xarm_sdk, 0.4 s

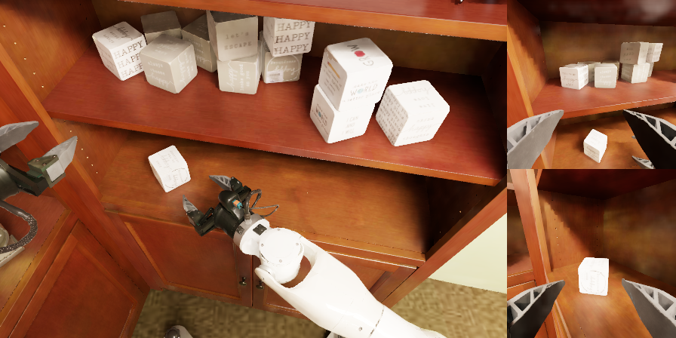R 495 151 106, 69 72 -11, 72 -69 0, 83. L 426 340 361, 90 -40 -17, -40 -92 0, 83. Camera 69 20 752, 60 1 -80, 1 -100 0
right.set_servo_cartesian([494.9, 150.9, 105.6, -178.6, -83.7, 44.6])
right.set_gripper_position(836)
left.set_servo_cartesian([426.1, 340.2, 360.6, -179.1, -80.0, -24.7])
left.set_gripper_position(838)

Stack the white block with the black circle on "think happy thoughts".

right.set_servo_cartesian([519.5, 176.9, 72.7, -179.0, -83.9, 43.4])
right.set_gripper_position(850)
left.set_servo_cartesian([426.1, 340.3, 360.5, -179.0, -80.0, -24.8])
left.set_gripper_position(850)
